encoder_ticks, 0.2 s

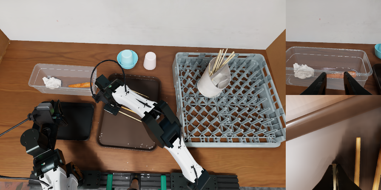R joints 49 138 113 -56 -3 -19, 332 123 19, 5 15 -99, 92 -40 -2, 3. L joints 30 33 10 17 28 2, 271 323 217, 99 6 -9, 6 -100 0, 19. Camera 8 -4 869, 43 -2 -90, 2 -100 3
2600,3623,3331,1414,2012,1837,3,2384,2421,2157,2242,2362,2067,19

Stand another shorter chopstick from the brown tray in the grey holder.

2567,3433,3251,1453,2007,1830,0,2384,2421,2157,2242,2362,2067,20
